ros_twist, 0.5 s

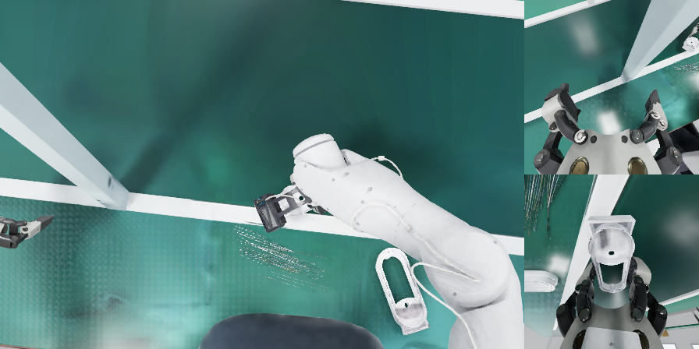R 457 -48 52, 3 2 -100, 86 51 4, 59. L 346 455 251, 74 -29 -61, -36 -93 1, 121. Camera 182 20 1312, 23 3 -97, 12 -99 0

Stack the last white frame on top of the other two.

right_twist: {linear: {x: -0.099, y: -0.076, z: 0.012}, angular: {x: 0.00, y: 0.00, z: 0.72}}
right_gripper: {position: 0.018}
left_twist: {linear: {x: 0.000, y: 0.000, z: 0.000}, angular: {x: 0.00, y: 0.00, z: 0.00}}
left_gripper: {position: 0.121}
